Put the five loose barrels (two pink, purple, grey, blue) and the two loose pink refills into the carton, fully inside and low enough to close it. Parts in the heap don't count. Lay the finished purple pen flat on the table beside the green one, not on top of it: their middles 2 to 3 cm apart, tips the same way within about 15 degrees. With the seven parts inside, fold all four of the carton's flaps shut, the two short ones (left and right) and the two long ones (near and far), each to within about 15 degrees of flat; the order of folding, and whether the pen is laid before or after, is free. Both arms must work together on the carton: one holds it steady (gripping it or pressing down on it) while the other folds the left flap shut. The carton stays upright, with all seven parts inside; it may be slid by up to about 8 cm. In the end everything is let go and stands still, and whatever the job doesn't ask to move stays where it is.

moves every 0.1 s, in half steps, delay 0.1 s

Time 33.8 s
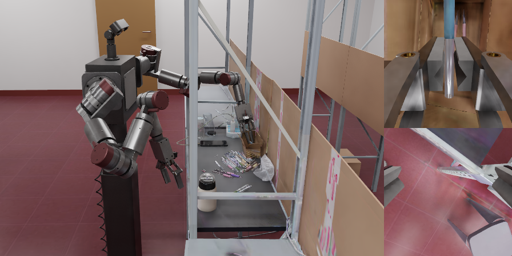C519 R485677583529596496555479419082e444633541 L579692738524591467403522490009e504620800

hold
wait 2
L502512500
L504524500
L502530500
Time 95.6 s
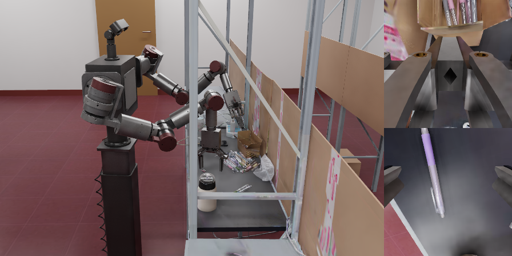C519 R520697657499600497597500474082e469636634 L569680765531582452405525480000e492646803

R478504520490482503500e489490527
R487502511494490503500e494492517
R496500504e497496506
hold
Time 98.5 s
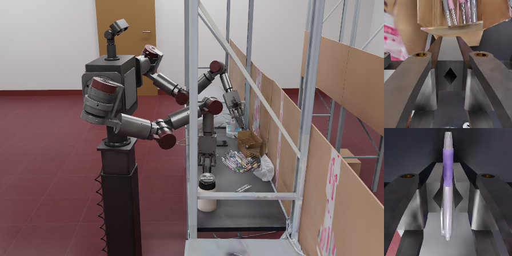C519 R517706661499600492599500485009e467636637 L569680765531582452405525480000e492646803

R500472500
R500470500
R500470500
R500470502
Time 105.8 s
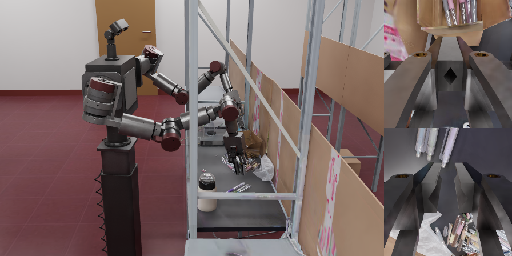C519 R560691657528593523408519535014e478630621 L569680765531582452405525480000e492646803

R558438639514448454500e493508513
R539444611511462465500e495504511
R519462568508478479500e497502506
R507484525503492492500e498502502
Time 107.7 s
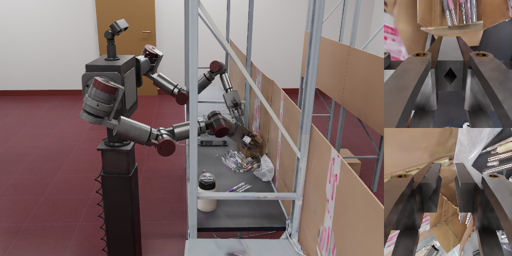C519 R581681702564556553449582475014e468643626 L569680765531582452405525480000e492646803

R507502529493490469500e475526507
R502504520494494478500e480518506
R501502510497498488500e488510503
R498502504e494504501
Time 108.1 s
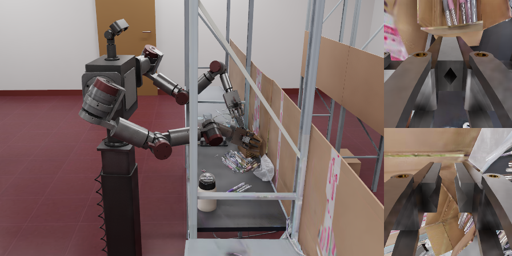C519 R582681707571546554466589468014e464647627 L569680765531582452405525480000e492646803

hold
hold
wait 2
L500510498
L500520496
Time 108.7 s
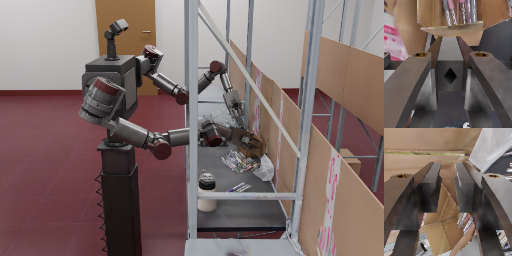C519 R582682707571546554466589468014e463648627 L569680765532582452405525480000e491646803

L500526496
L500526496
R497500510 L500526496
R494502521 L500526496500498500500
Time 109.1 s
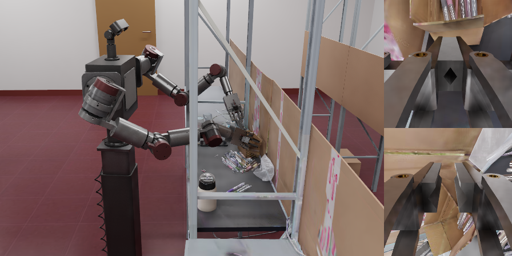C519 R582682708571546554466589469014e463647628 L570685764532582452405525480000e489649803

R493500527 L500526496
R493500527 L497528494
R491498527 L497526494
R491500527 L499524494
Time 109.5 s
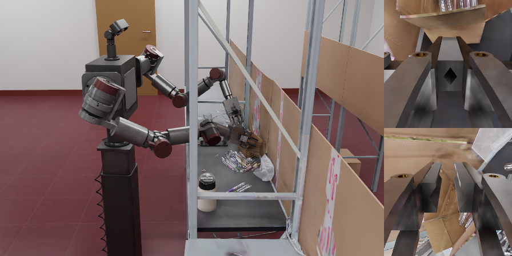C519 R580682712570546554466589469014e463646630 L570690763532582453406525479000e487651803

R493500527 L501524492
R493500527 L503524488
R493498527 L505522487
R491498527 L505520485
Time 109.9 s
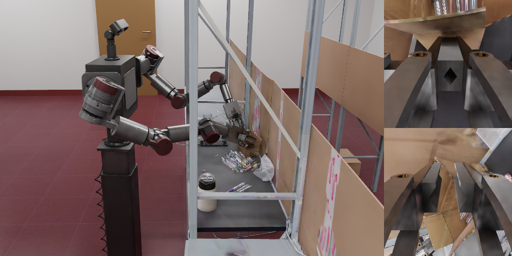C519 R578683718570546554466589469014e462645634 L570695761532582453405525479000e486652802

R492500525 L503512492
R492502525 L500504496
R494508517
R495514509 Le501500512
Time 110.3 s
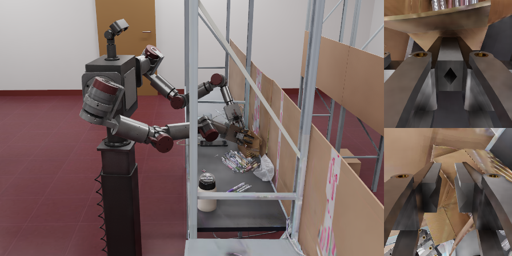C519 R577684723571546554466589468014e462643636 L571697760532582453405525479000e485652802

R496520502 Le501500514
R496524498
R497526492
R499526488
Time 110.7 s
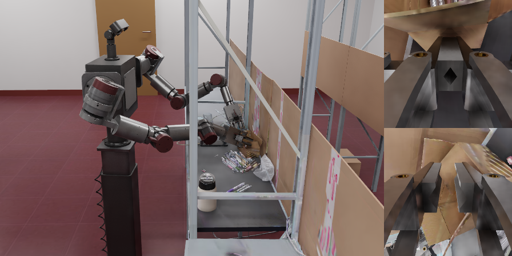C519 R576688723571546554467589468014e462644636 L570697759532582453405525479000e485652803

R501516492
R500510496
R498508496
R496508496 L499492506
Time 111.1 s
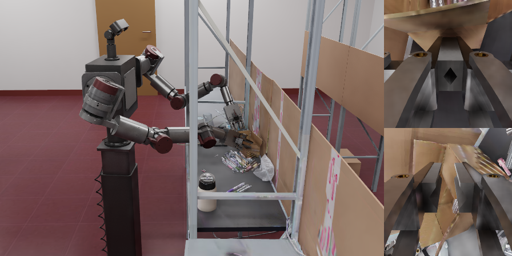C519 R576690722571545554467589469013e461645635 L570697759532582453405525480000e485652803

R498508496 L495486513
R498510496e503506490 L495486513
R498508496 L497490510
R500506496 L499488506
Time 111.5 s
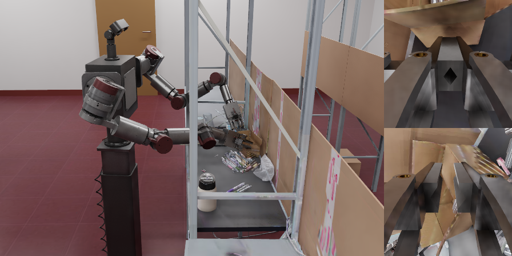C519 R576690722571544554467589470012e461646634 L569695761532582453405525480000e486652804

R498506498 L498486504
R498506498 L500486502
R498506498 L500488502
R498506498 L500490502
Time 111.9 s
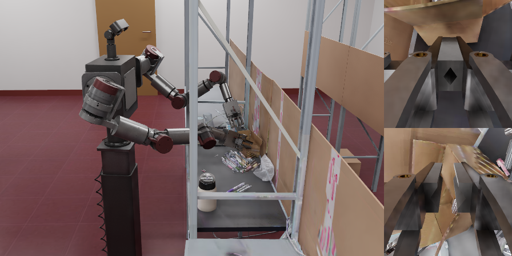C519 R576690722571544554467589470012e461646634 L569693762532582453405525480000e486652804

R498506498 L500490502
R498506498 L500492502
R498506498 L500494500
R498506498 L498494500
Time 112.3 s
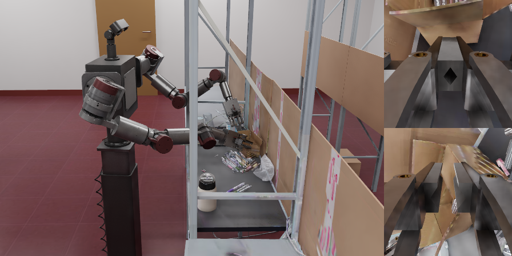C519 R576690722571544554467590470012e461646634 L569691763532582453405525480000e487651805

R500506498 L500492500
R498506498 L500492500
R498506498 L500494500
R498506498 L500496500
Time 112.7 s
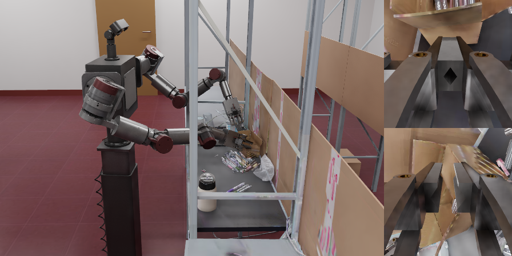C519 R576690722571544554467590470012e461646634 L569690763532582453405525479000e487651804

R498506498 L500494502
R498506498 L500494502
R500506498 L500494500
R498506498 L500494500
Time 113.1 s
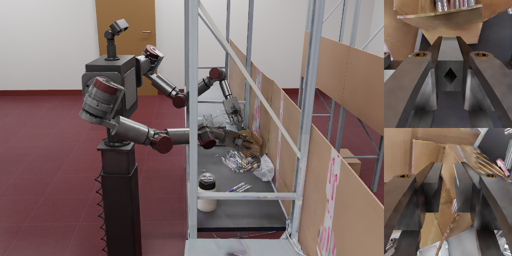C519 R576690722571544554467590470011e461646634 L569689763532582453405525479000e488650805

R498504498 L500494500
R498506498 L500494500
R498506498 L500494500
R500506498 L500496500
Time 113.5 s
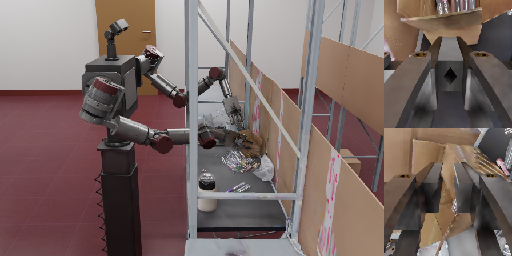C519 R576690722571544554467589470011e461646634 L569688763532582453405525479000e488650804

R498506498 L500496500
R498506498
R498506498
R500506498
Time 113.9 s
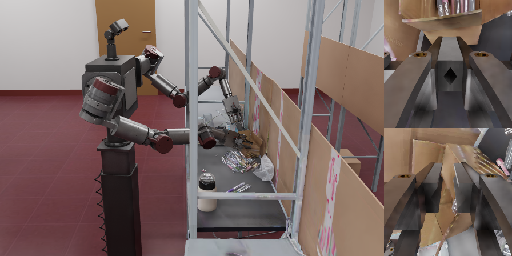C519 R576690722571544554467589470011e461646634 L569687763532582453405525479000e488650804

R500506498
R498504498
R498506498
R498506498
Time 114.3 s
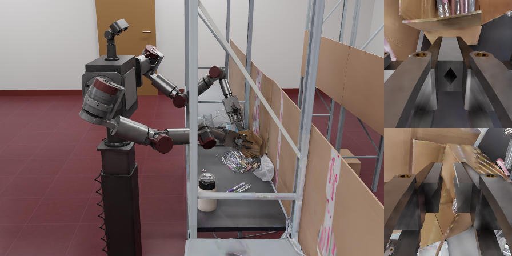C519 R576690722571544554467589470011e461646634 L569687763532582453405525479000e488650804

R498506498
R498506498
R498506498
R498506498
R500506498
R500506498
R498504498
R498506498
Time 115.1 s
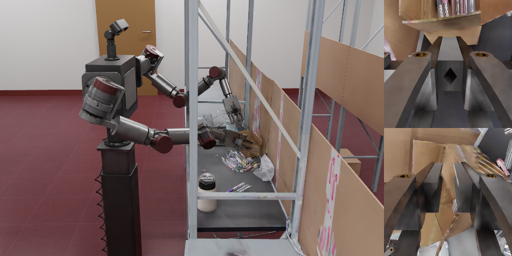C519 R576690722571545554467589470011e461646634 L569687763532582453405525479000e488650804

R498506498
R498504498
R498506498 L503500490
R500506498 L504498480500498500500
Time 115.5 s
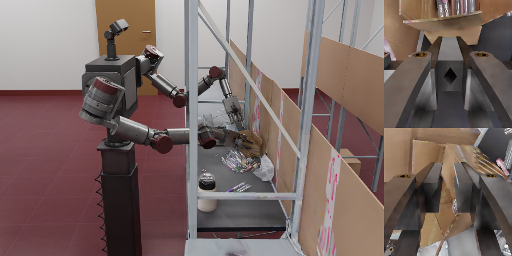C519 R576690722571545554467589470011e461646634 L569687763532582453405525479000e488650804

R500506498 L503498474
R498506498 L505498473
R498504498 L505500473
R498506498 L505502473
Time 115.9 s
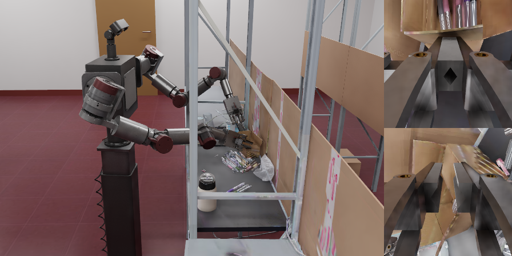C519 R576690722571544554467589470011e461646634 L570687758532582453406525478000e489649802

R498506498 L504506476
R500506498 L504510476
R498506498 L502514478
R498504498 L498516480
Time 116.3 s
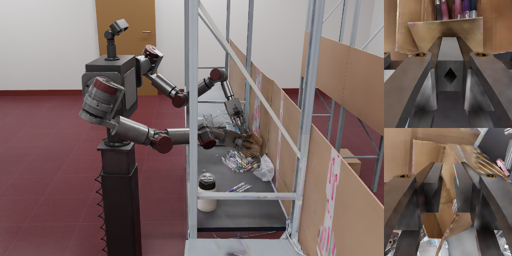C519 R576690722571544554467589470011e461646634 L571688753533582453406525478000e488649799

R498506498 L496520480
R500506498 L496520482e493508507
R498506498 L497512490e497504512
R498506498 L498496500504500498500
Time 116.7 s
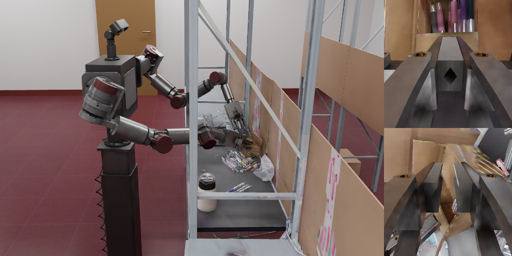C519 R576690722571545554467589470011e461646634 L571691749533582452406526479000e487649798

R498506498 L500486504508498497500
R498506498 L500480504510498495500
R498506498 L502476502508498495500
R500506500 L502478502508498495500
